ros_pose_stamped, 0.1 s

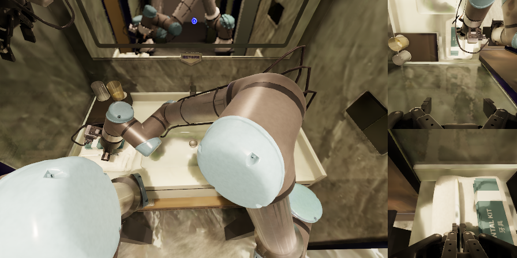R 251 355 94, 0 48 -88, 100 0 0, 7. L 319 418 523, 0 37 -93, -100 0 0, 88. Camera -113 4 751, 60 -5 -80, -5 -100 2
right_pose: {position: {x: 0.2513, y: 0.3547, z: 0.0937}, orientation: {x: -0.686, y: -0.683, z: -0.177, w: 0.175}}
right_gripper: {position: 0.0075}
left_pose: {position: {x: 0.3194, y: 0.4183, z: 0.5230}, orientation: {x: -0.696, y: 0.693, z: 0.132, w: 0.135}}
left_gripper: {position: 0.0876}

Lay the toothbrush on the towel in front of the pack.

right_pose: {position: {x: 0.2513, y: 0.3548, z: 0.0867}, orientation: {x: -0.687, y: -0.683, z: -0.175, w: 0.174}}
right_gripper: {position: 0.0000}
left_pose: {position: {x: 0.3195, y: 0.4182, z: 0.5229}, orientation: {x: -0.696, y: 0.693, z: 0.133, w: 0.134}}
